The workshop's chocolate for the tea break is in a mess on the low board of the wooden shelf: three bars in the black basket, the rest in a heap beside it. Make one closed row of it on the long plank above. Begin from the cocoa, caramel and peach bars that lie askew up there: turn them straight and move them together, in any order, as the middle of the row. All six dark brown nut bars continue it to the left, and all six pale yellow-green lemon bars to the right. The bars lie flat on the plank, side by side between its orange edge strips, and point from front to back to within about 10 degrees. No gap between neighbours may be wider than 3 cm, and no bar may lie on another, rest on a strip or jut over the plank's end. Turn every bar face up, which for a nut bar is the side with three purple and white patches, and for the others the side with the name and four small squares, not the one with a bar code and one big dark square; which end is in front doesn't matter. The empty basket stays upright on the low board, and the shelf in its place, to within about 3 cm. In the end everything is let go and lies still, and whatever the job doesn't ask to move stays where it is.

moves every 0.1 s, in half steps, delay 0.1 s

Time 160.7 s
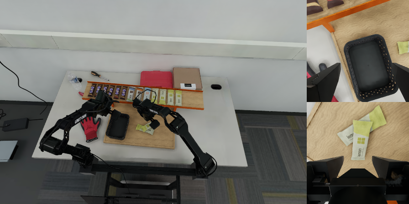C560 R500777372519598508437506577064 L436742374512592538589507455064

R494510500494508504500
R494508498494506502500
R494510500494506502500
R494510502494506504500
R496508500494506502500
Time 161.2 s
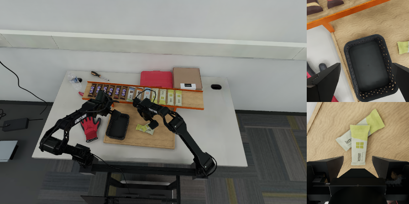C560 R498781372516599501442509581064 L436742374512592538589507455064

R498506500
hold
hold
hold
hold
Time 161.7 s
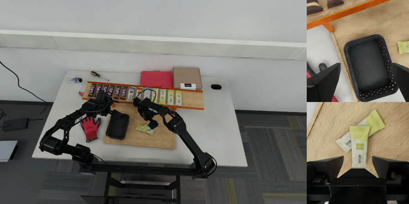C560 R498782372515599498444510582064 L436742374512592538589507455064

R498524498502498502500
R498550498
R500554496
R500544498
R500532498
R500526496
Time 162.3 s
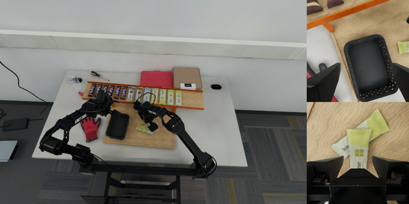C560 R498791371515599499443510582064 L436742374512592538589507455064

R498518498
R500514498
R500508500
R500504500
R500502502500500500465
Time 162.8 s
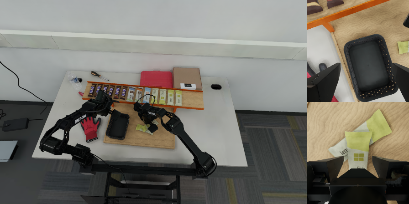C560 R497795371515599499443509582064 L436742374512592538589507455064

R502502500500500500465
R502500500500500500476
R500500500500500500487
R500502500500500500487
R500500502500502502487
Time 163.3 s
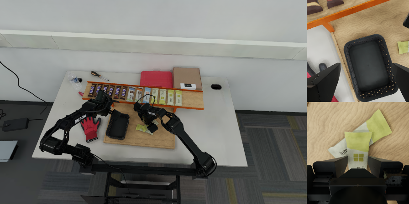C560 R497795371514599499443509582044 L436742374512592538589507455064

hold
hold
hold
hold
R502484500500498500490
R502466502
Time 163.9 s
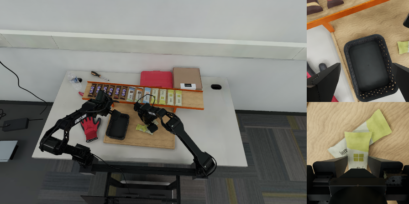C560 R497795371514599499443509582044 L436742374512592538589507455064

R510444501504488500490
R520430497504480500490
R546426491506476500490
R565426484506476502490
R579430485506478502490
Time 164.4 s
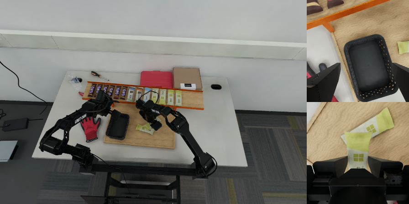C560 R504780370514599503433508574044 L436742374512592538589507455064

R582434491504478500490
R586436499506476500490
R588438505506476500490
R579450511506480502490
R567460516504482500490
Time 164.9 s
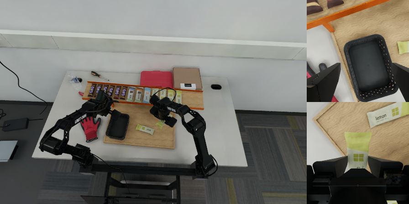C560 R525764369512599509420504560044 L436742374512592538589507455064

R559466516504484500490
R557466523504484500490
R562468526504484500490
R558470531504484500490
R556472535504484500490
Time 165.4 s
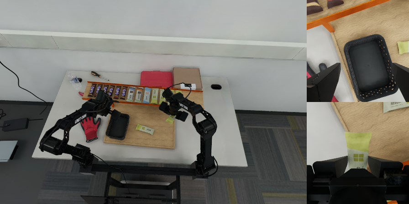C560 R540756374510599513413502548044 L436742374512592538589507455064

R557472541506484500490
R553474541506484500490
R549480547504484500490
R549482553504484502490
R545484553504484502490
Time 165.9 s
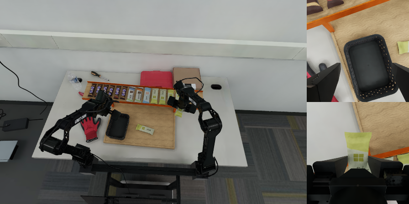C560 R553750385507598517407501536044 L436742374512592538589507455064

R544490557504484500490
R540494562504484500490
R538496560504484500490
R531502556504486500490
R523508551504486500490
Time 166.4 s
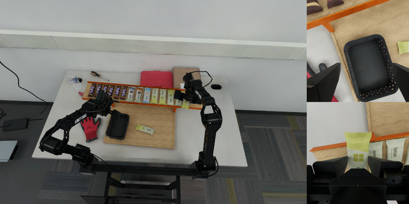C560 R563749399504598520403499524044 L436742374512592538589507455064

R517510543504488500490
R514508535502490500490
R509504523502494500490
R505506516502494500490
R505512512502492500490
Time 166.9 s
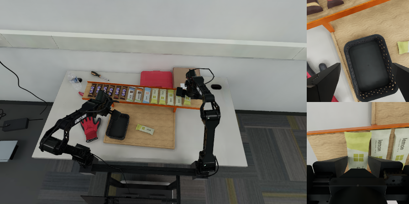C560 R567752407502597522401499516044 L436742374512592538589507455064

R503512512502492500490
R503510510502494500490
R503508510502494500490
R502506508502494500490
R502508508
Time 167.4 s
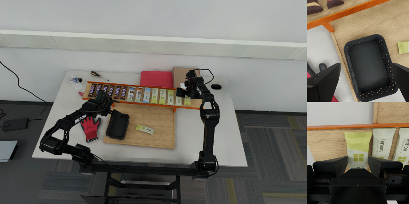C560 R567755409501597523401498511044 L436742374512592538589507455064

R500508508502496500490
R498504504
hold
hold
hold
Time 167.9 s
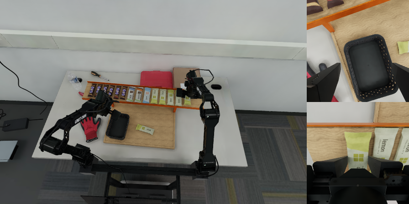C560 R568756410500597524400498507044 L436742374512592538589507455064

R500510500
R500524500500498502490
R500526500
R502522502
R500514502
R500510500
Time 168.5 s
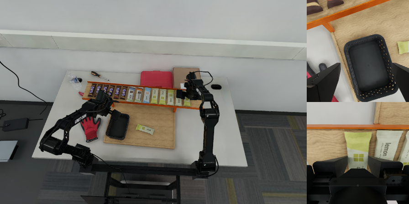C560 R568761410499597524400497507044 L436742374512592538589507455064

R500506500
hold
R500498502500500500514
R500500500500500500510
R502500502502500500507
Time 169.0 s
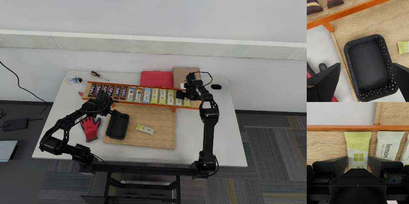C560 R568762410499597524400497507049 L436742374512592538589507455064

hold
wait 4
R500500500
hold
R499488486
R496478472
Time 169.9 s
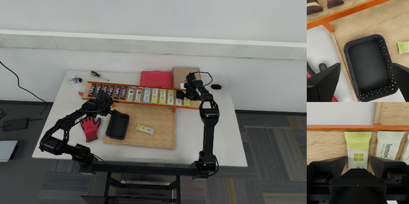C560 R568762410499597524400497507053 L436742374512592538589507455064

R493464454502490502500
R489458445504480504500
R471472446506474504512
R451490449506474504512
R443496455508474504508
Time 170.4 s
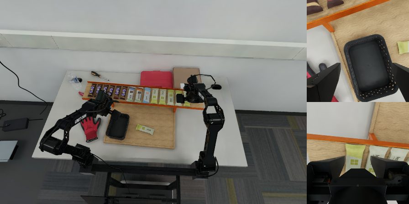C560 R564754398493596527400495493060 L436742374512592538589507455064

R444504461508474505500
R438510466508474505500
R438512466506474504500
R438514468506474504500
R436516468506474504500
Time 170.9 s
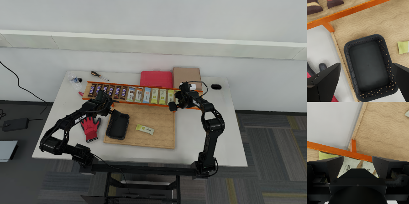C560 R548756389483594530405492471064 L436742374512592538589507455064

R436516472506476506500
R436518472506474506500
R434520472506474506500
R436518474508474504500
R436518474508476504500
